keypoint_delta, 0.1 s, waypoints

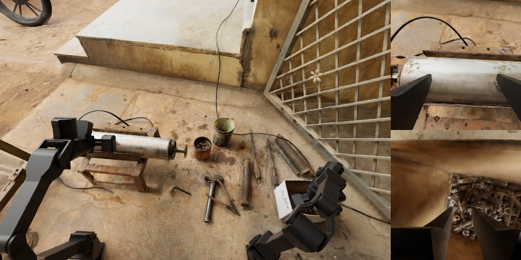R 504 796 235, 30 95 -11, -95 29 -13, 26. L -365 591 420, 3 66 75, 100 0 -4, 86. Camera 863, 1 78 62, 100 -1 0

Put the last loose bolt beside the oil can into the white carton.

R499500499498502501506500503 L500500500501500500501500500
